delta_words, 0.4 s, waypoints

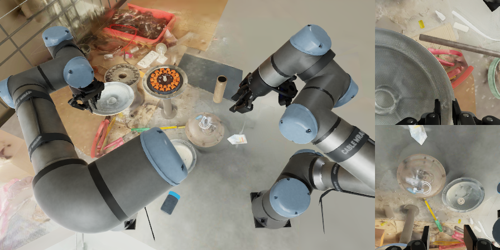R 164 610 455, -39 91 10, -25 0 -97, 45. L -363 727 515, 0 99 -10, -64 -8 -76, 17. Camera 973, 1 85 52, 100 -1 0

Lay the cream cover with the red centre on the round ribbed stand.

R right 0 tipaway 0 close 1 L right 6 up 14 away 148 tipaway 0 close 17
